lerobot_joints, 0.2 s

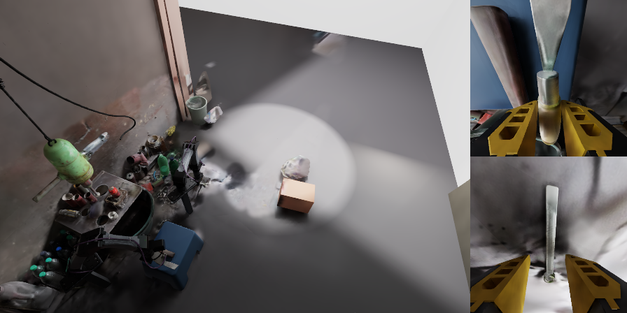R joints -57 173 72 10 1 -82, 155 -601 -331, -2 1 -100, 43 -90 -2, 46. L joints -124 127 79 -45 -2 35, -203 46 -42, 5 4 -100, -37 93 1, 29. Camera -842 3 1418, 43 -46 -78, -74 -68 0
{"right_j1.pos": -56.6, "right_j2.pos": 173.1, "right_j3.pos": 71.5, "right_j4.pos": 10.5, "right_j5.pos": 0.8, "right_j6.pos": -82.1, "right_grip.pos": 50, "left_j1.pos": -123.8, "left_j2.pos": 127.3, "left_j3.pos": 79.3, "left_j4.pos": -45.4, "left_j5.pos": -1.6, "left_j6.pos": 34.8, "left_grip.pos": 31}

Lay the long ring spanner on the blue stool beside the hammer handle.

{"right_j1.pos": -56.7, "right_j2.pos": 175.2, "right_j3.pos": 73.5, "right_j4.pos": 11.2, "right_j5.pos": 0.8, "right_j6.pos": -81.3, "right_grip.pos": 49, "left_j1.pos": -124.2, "left_j2.pos": 129.9, "left_j3.pos": 76.3, "left_j4.pos": -39.4, "left_j5.pos": -1.7, "left_j6.pos": 33.1, "left_grip.pos": 0}
